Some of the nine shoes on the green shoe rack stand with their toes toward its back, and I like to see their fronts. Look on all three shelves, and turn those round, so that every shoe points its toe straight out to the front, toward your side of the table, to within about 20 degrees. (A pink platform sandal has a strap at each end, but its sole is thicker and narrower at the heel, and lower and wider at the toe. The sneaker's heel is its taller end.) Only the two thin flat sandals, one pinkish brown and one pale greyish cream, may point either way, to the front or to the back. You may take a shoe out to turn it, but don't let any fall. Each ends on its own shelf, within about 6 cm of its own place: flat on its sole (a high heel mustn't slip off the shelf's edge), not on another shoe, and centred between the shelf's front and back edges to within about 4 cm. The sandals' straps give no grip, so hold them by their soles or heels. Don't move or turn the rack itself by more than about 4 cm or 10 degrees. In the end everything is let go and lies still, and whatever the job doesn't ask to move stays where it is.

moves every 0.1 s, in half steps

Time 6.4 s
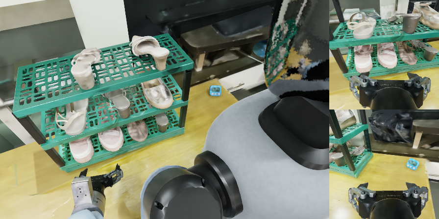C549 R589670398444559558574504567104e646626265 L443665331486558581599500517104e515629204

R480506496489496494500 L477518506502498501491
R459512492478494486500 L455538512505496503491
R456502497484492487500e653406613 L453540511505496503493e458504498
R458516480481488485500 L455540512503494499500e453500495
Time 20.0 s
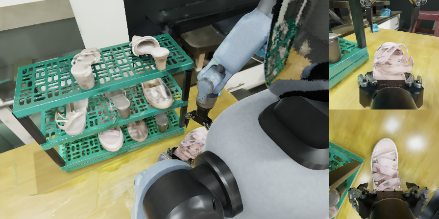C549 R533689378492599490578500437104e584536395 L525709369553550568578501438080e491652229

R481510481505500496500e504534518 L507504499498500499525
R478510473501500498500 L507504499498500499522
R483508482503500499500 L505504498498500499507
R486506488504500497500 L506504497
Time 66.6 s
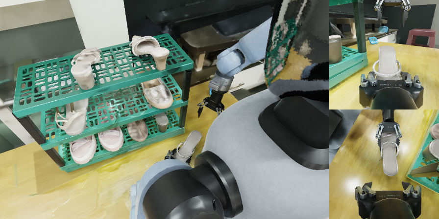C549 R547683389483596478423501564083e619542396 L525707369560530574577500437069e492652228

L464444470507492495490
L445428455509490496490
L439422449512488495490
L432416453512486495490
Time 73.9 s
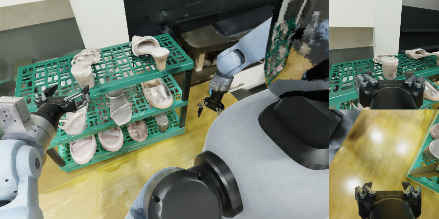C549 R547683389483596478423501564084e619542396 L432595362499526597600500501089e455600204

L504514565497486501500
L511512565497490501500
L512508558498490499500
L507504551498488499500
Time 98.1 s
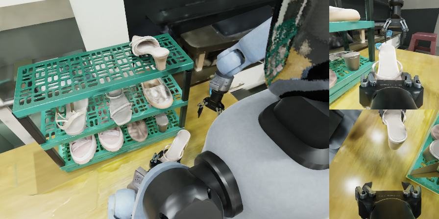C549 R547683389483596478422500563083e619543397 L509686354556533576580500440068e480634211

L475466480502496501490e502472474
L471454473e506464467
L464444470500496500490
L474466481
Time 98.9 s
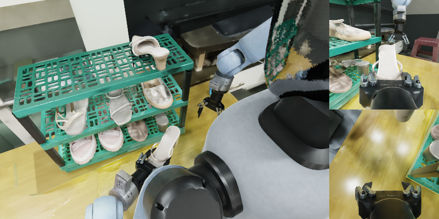C549 R547683389483596478422500563083e619543397 L498668346553531579583500444068e480621201

L475462487500498500490
L471450482501496498490
L465440481
L477464488499498502490
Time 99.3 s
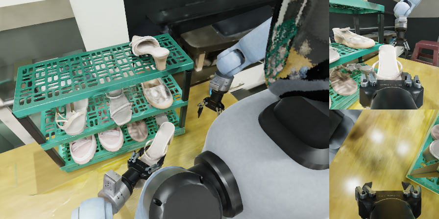C549 R547683389483596478422500563083e619543397 L492658342552530580584500446068e481615198

L477462492499496502490
L473446490
L467436489502496501490
L477460492
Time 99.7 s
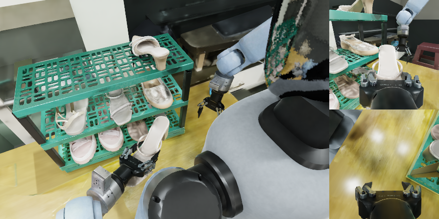C549 R547683389483596478422500563083e619543397 L487647341550530581585500447068e482612196

L478460495
L473446495498496499490
L466434496
L480458496
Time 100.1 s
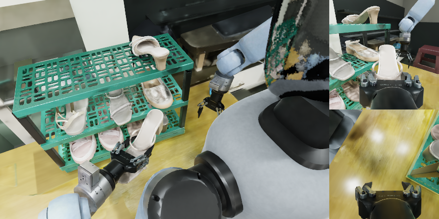C549 R547683389483596478422500563083e620542396 L483637340549530582586499449068e483611195

R482472488501514507505 L472442501502496501490e504506502
R462444473499528515505 L464414504503494499490
R452426463498530521500 L453394511505490503490
R454426462499530520500 L455394517504490502490
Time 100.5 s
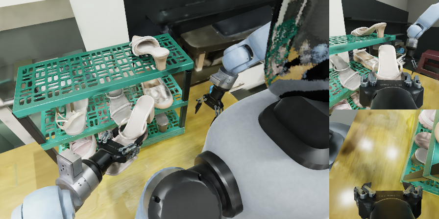C549 R541674386471594481434495575087e628541393 L477622340546528584588498452068e482612196

R454424464499530520500 L454396530505490503490
R452422463498528521500e569514469 L452398540505488503490
R450420467496528520500e561516471 L449410552505484503490
R448418470496530520500 L446418564505480503490e411466527
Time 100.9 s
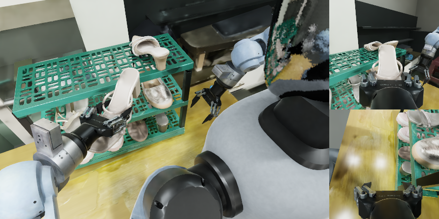C549 R529656380452587489457488589087e642542386 L467600350537525590593499462068e468614202

R455428478497524519500 L450444564502482501490e416444521
R463438480496518516500 L454474557498484504490
R465444488497518514500e508484484 L454482557497484501490
R478464490500510509500e497474489 L471486537500490500490e457458513
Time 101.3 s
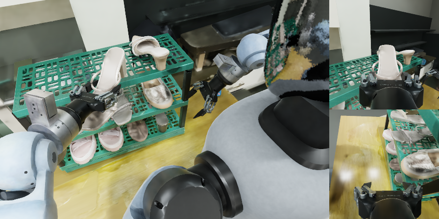C549 R521643377442581494472486595087e647542382 L459593362527525593596500473068e453605207

R480464491501510507500 L470494539499488502490e459448512
R472452492497516510500 L458502550495482502490
R466440491497518514500 L456496558495480502490
R479462493497512510500e498478487 L469496538497488501490
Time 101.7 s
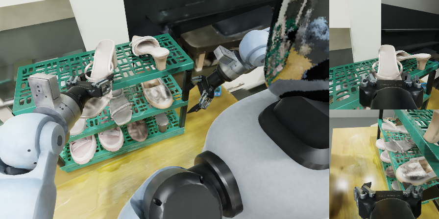C549 R515634376435576499484487598087e647540381 L452592371516527595599500484068e443596213

R481460492498510508500e495470484 L470500539497486501490e463460528
R477446497497516510500 L456502553496478500490e452450540
R470434493497518514500 L455504560495478502490
R482460495500510509500 L470502536497486501490
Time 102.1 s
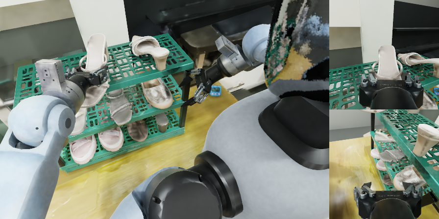C549 R510624375430571505495489599087e647536378 L445592381504529596600499497068e434588221

R484458496500512509500e499478486 L470504534497484501490
R479442500497520510500e498470478 L457504547497476501490
R480436499499518511500 L460506554495478502490
R480434508501520512500 L458508550495474502490
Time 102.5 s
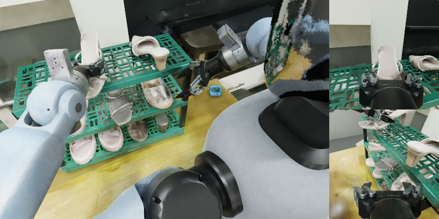C549 R506612376426566513510492599087e647531375 L438593390489532594599499513068e427580231

R482434517499524511500 L456510549495472502490
R484446517500520509500 L466510538495478502490
R486446526502522510500 L465514536495476502490
R487442536499528511500 L461516538496472500490
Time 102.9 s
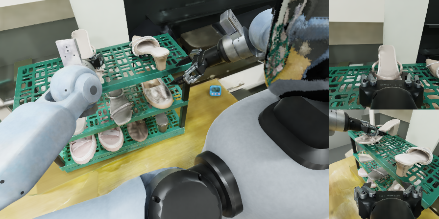C549 R503601380425561525528495596087e646527372 L431596398471535589595499531068e421572245

R489456528501520507500 L478514529496482500490
R492462528500520504500 L487514511497494501490
R495462531497524505500 L489516503
R493456530502520505500 L490518502
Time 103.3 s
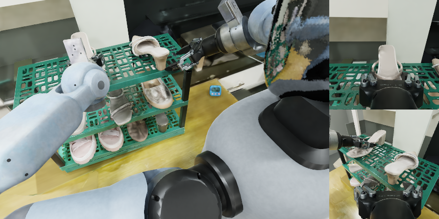C549 R502593386428559536543498590087e643522369 L430599400468537587594499535068e419569252

R495474518501512503500 L491510500
R497478514501510503500 L493504501
R499480515499512502500 L493500501
R497478514499512502500 L493502501
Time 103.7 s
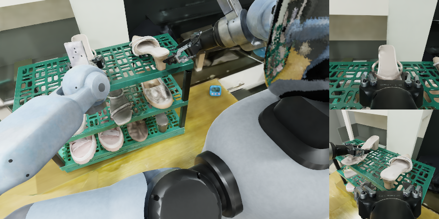C549 R501589389430558541550499586087e641519368 L429601400467537587594499535068e419569252

R498482512501510503500 L493500501
R499486511501506503500e497506510 L493500501
R501488507500506500500e499510515 L493498501
R501490507499506502500 L493500501
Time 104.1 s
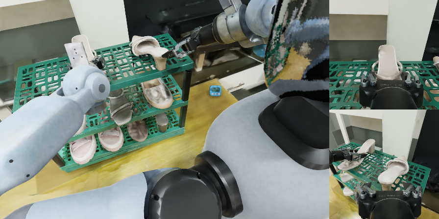C549 R501586391431557545555500584087e639519368 L429602400468537587594499535068e419569252

R499490506499506502500 L493498501
R500492509500506500500 L493500501
R499492506 L493498501
R499496502e500510513 L493498501501498503522
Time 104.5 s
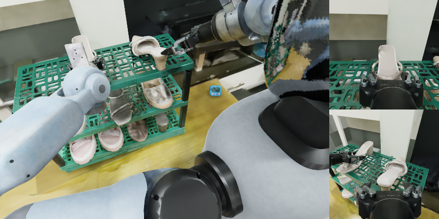C549 R501584392433557547557500582087e639518368 L429602400467537587594499535069e419569252

Re500512513 L493496501501498503522
L496498500501498503519
L497500501499500502507
hold
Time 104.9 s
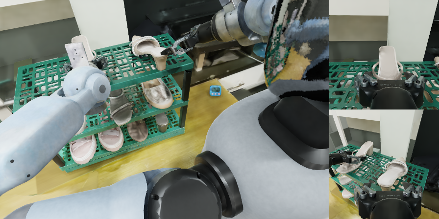C549 R500584391432557547557500582087e638519370 L429601400467536587593500536089e419569252

hold
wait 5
L503476490
L508452481
L517430477503506499513
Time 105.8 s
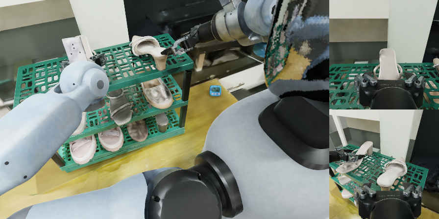C549 R501584392433557547557500582087e639520370 L430596398467538587594501535091e419569250

Re501514514 L524428476501512498513
Re502518517 L517444482501508498510
L525462491500520500500
L539480496496532500500
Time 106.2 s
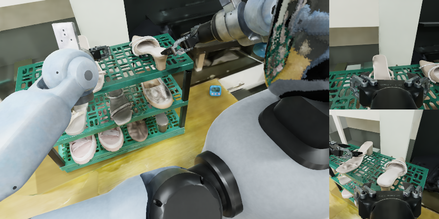C549 R501584392433557547557500582087e639521372 L436588395480540590598501522103e421571244

L531480496496532498500
L532478499496534498500
Re501518519 L524482497496534500500
Re501520519 L517484498496534500500
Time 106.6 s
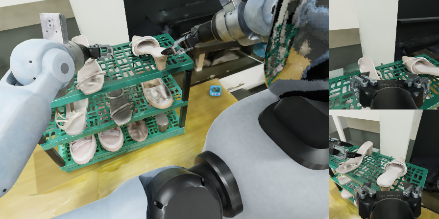C549 R501584392433557547557500582087e639522373 L444585395504543590600501495103e422573241

L513492498496534500500
L507494499495532502500
L509498500495532502500
L511498501495534502500
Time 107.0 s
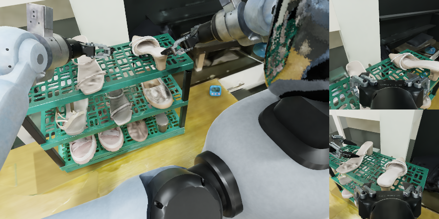C549 R501584392433557547557500582087e637523375 L448584394527547584595502469103e421571243

R483512523501514503500e458498528 L509502500495532502500
R465524545503526504500e410484541 L506500501495530502500
R468526530501520503500 L502502501496520500500e496470520
R471522530501524503500 L504502502495522502500e498462526
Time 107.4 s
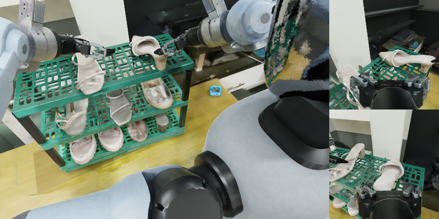C549 R496588398439555558569500573087e625521380 L451585394543551575587501450103e420566248

R468524535499532502500 L513500498494532503500
R477520522498520499500e427516538 L504496502497520501500
R482518520498520499500e435532545 L499500502497518501500
R484528521496526500500 L511504497495526502500
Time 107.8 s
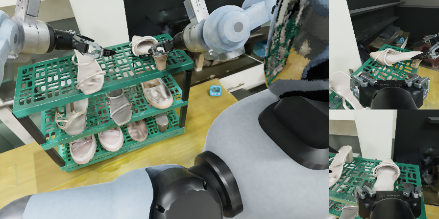C549 R492593404451555568581500559087e609521385 L454584393555553564576501434103e420560255

R482524513496520498500 L505502503496518503500
R489514512496516498500 L505502503497522501500e503462540
R492516514496518498500e453516516 L513504498495532502500e505452559
R494510508498512499460e469518515 L501502503495518502500
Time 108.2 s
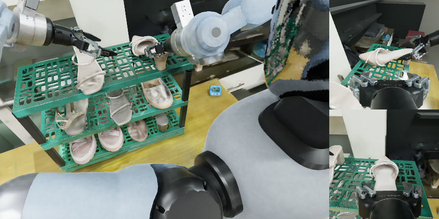C549 R490596406460557572587499548083e598521387 L456584393565556552562500422103e420553264

R493506501497502501460 L493500505
R497498501499500502460 L498504499
R500500500499500502460
R500500500499500502460
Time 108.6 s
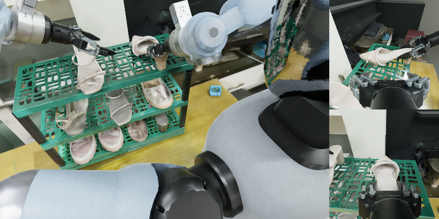C549 R490596406460557572588500548059e597522388 L455584393565556551562500422103e420552265

R500500500500500500460
hold
R498492499
R498486499
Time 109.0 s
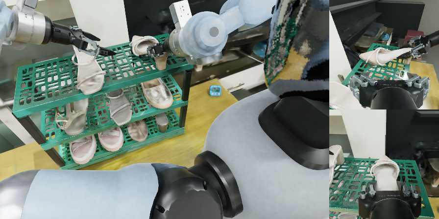C549 R490596406461558572588500548059e597523388 L456585393565556551562500422103e420552265

R500482500
R499480502
R498480504
R498480504e505508507
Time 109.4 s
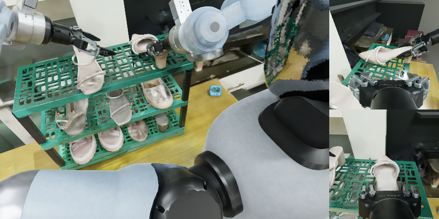C549 R490594406461558572588500548059e598522387 L456585393565556551562500422103e420552265

R501480503e505508507
R499488502
R499492502
R499494502
R499494502
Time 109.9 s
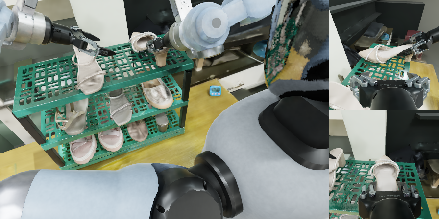C549 R489592406461558572588500548059e599523388 L456585393565556551562500422103e420552265

R499496502
hold
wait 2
R506498501500484500490
R513498505500468500490
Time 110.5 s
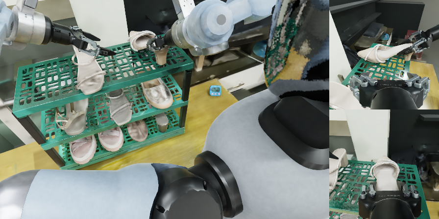C549 R490590407455557569583500555059e604525389 L456585393565556551562500422103e420552265

R520502504499462502490
R520508501498462499490
R519508503498462499490
R515506506498462499490e599568501
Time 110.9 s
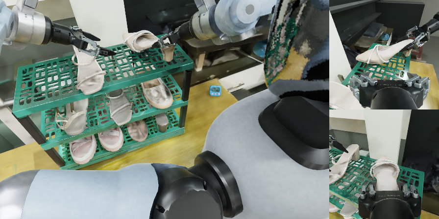C549 R493590408437557553564500577059e627535389 L456585393565556551562500422103e420552265

R516508508498464499490e588566497
R511504508497464501490
R513502514497464501490
R512504516497464501490
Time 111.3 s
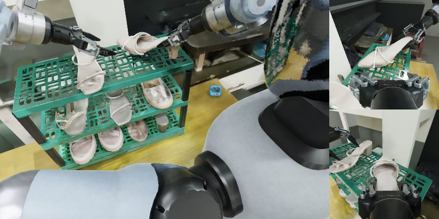C549 R495590409425557533540500592059e642546387 L456585393565556551562500422103e420552265

R508506518497464501490e536518483
R508504520497464501490e522502484
R508502523500466500490
R505500525500466500490
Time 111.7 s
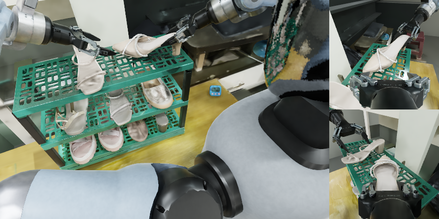C549 R496590411418557511512499599059e647548385 L456585393565556551562500422103e420552265

R502504522498464499490
R501504523497464501490e471472507
R497502523497464501490e460462511
R499502527498464499490
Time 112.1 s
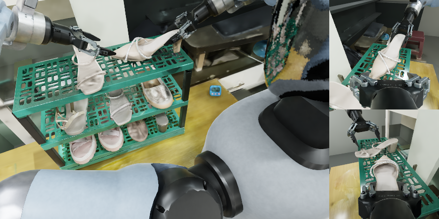C549 R497591413419557490487500599059e642546387 L456585393565556551562500422103e420552265

R496500525500464500490
R493504526500466500490
R490504522497464501490
R490504522497464501490
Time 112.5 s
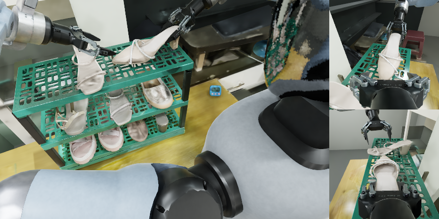C549 R496591416426557464457500590059e628544394 L456585393565556551562500422103e420552265

R491516520500476500490
R492522514500488500490
R498524504
R498520499
